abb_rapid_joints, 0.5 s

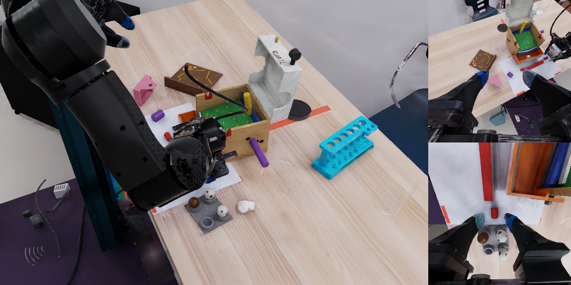R joints 26 38 -71 81 16 36 -38, 197 -96 18, 0 26 -97, 100 0 0, 38. L joints 67 -29 -35 128 -35 -29 14, 172 212 219, 74 -36 -57, -44 -90 1, 66. Camera -18 -644 771, 29 62 -73, 91 -43 0
T_ROB_R: MoveAbsJ [26.2,37.6,-71.1,80.7,16.4,35.9,-38.2], vmax, fine, tool0;
T_ROB_R: g_MoveTo 38.1;
T_ROB_L: MoveAbsJ [67.1,-29.4,-35.3,127.6,-35.0,-29.4,13.7], vmax, fine, tool0;
T_ROB_L: g_MoveTo 66.2;

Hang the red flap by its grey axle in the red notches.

T_ROB_R: MoveAbsJ [26.2,36.6,-71.5,78.9,15.4,35.7,-37.1], vmax, fine, tool0;
T_ROB_R: g_MoveTo 0.0;
T_ROB_L: g_MoveTo 67.5;
